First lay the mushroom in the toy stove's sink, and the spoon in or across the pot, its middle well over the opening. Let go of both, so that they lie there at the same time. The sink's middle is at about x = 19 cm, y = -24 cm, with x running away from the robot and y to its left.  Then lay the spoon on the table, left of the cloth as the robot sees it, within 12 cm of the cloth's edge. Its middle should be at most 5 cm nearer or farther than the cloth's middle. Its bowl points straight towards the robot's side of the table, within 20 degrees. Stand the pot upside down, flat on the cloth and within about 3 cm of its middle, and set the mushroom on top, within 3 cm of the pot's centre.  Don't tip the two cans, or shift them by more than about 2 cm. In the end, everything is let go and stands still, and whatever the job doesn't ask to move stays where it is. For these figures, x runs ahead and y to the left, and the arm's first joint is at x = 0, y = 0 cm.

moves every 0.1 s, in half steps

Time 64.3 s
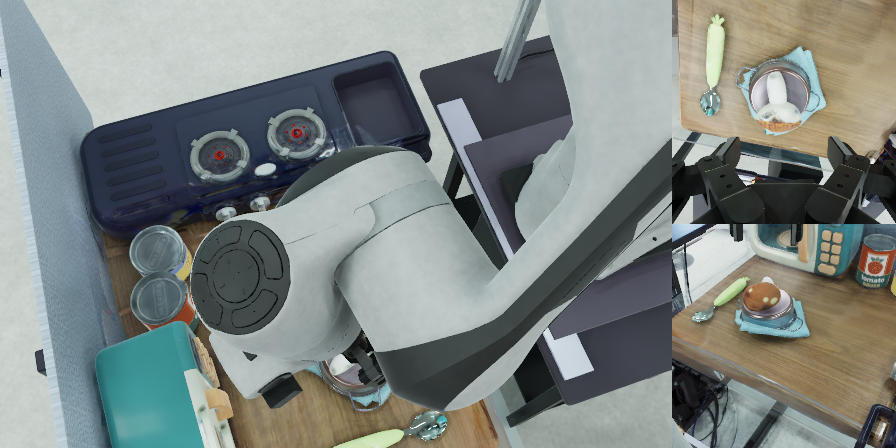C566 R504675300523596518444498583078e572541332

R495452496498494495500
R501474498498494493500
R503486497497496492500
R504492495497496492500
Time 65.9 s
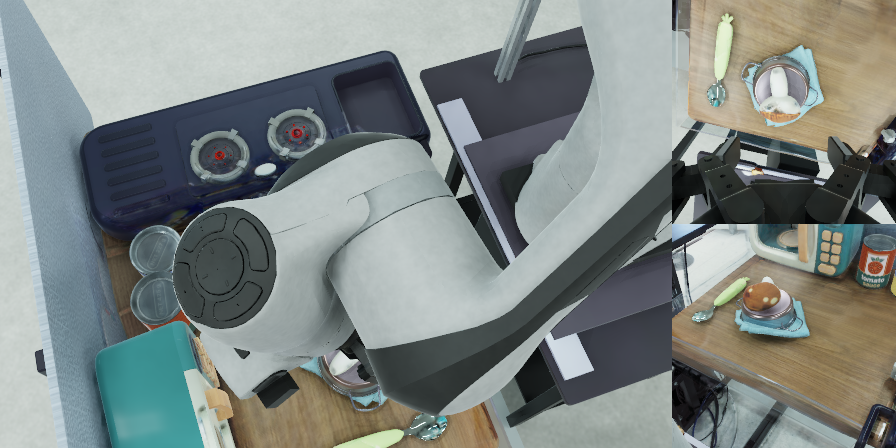C566 R504670300525595518442500581078e576541332

hold
hold
hold
hold
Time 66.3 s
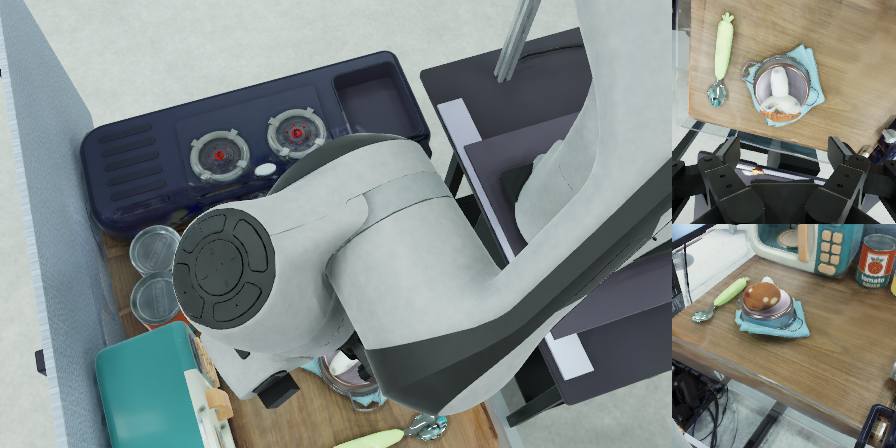C566 R504670299525595518442500581078e576541332

hold
hold
hold
hold
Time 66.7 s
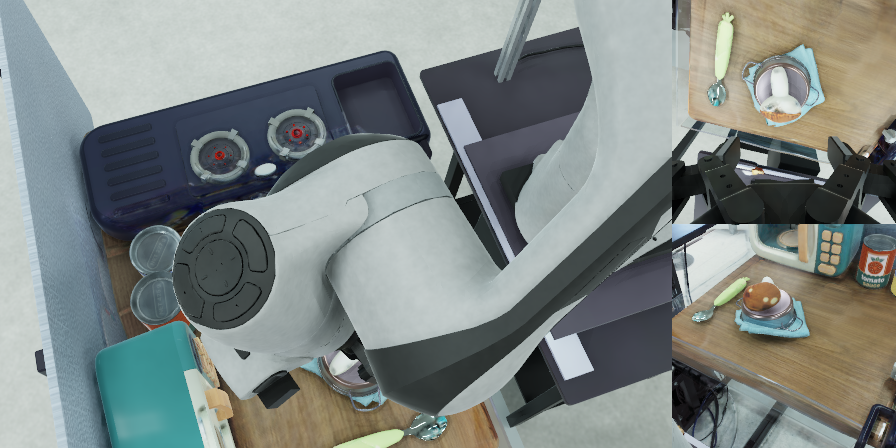C566 R504670299525595518442500581078e576541332

done
